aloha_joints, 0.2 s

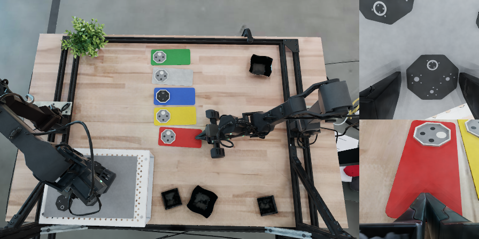R joints 6 104 26 41 0 1, -45 -80 12, -9 79 -60, 99 11 -1, 0. L joints -41 91 80 -80 1 77, -180 257 169, 0 0 -100, 47 88 0, 56. Camera -216 -15 938, 25 1 -97, 2 -100 -1
[-0.713, 1.588, 1.399, -1.394, 0.018, 1.351, 0.71, 0.111, 1.822, 0.453, 0.712, -0.007, 0.011, 0.00]

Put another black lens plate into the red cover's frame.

[-0.713, 1.588, 1.399, -1.394, 0.018, 1.351, 0.71, 0.112, 1.819, 0.461, 0.683, -0.007, 0.009, 0.00]
